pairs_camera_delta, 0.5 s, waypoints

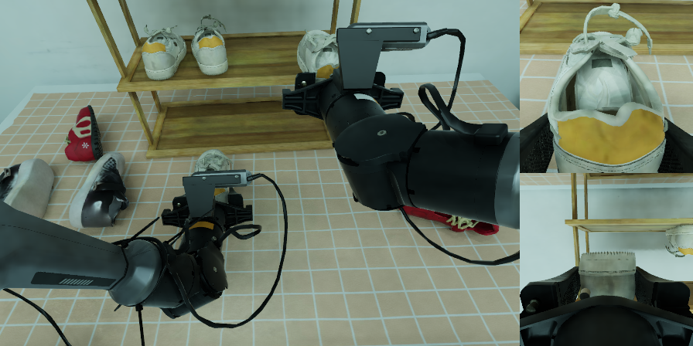R 101 -133 430, 1 -56 83, -100 1 1, 59. L -88 41 555, -5 -38 92, 100 -5 3, 62. Camera 496, -2 -68 -73

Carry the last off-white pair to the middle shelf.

R: position x=-7 y=-101 z=+112 rotation rx=+0.7 ry=+0.2 rz=-0.1 grip=-40 | L: position x=-7 y=-67 z=-68 rotation rx=-1.6 ry=+28.9 rz=+2.5 grip=-41
